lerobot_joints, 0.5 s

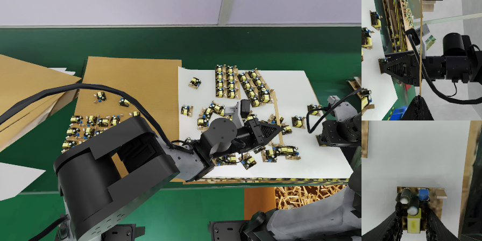R joints -48 103 75 -53 -1 -45, 244 -478 22, 12 -11 -99, -7 -99 10, 23. L joints -58 120 55 66 17 -81, 246 -279 109, 25 -97 3, -16 -1 99, 1. Camera 45 -18 523, 49 -2 -87, -3 -100 1
{"right_j1.pos": -48.4, "right_j2.pos": 102.8, "right_j3.pos": 75.0, "right_j4.pos": -52.7, "right_j5.pos": -1.1, "right_j6.pos": -44.8, "right_grip.pos": 24, "left_j1.pos": -57.9, "left_j2.pos": 119.6, "left_j3.pos": 55.1, "left_j4.pos": 66.4, "left_j5.pos": 17.4, "left_j6.pos": -80.7, "left_grip.pos": 2}

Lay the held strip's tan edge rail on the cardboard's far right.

{"right_j1.pos": -48.1, "right_j2.pos": 101.2, "right_j3.pos": 82.4, "right_j4.pos": -62.3, "right_j5.pos": -1.4, "right_j6.pos": -44.5, "right_grip.pos": 62, "left_j1.pos": -57.9, "left_j2.pos": 119.5, "left_j3.pos": 55.1, "left_j4.pos": 66.4, "left_j5.pos": 17.4, "left_j6.pos": -80.7, "left_grip.pos": 0}
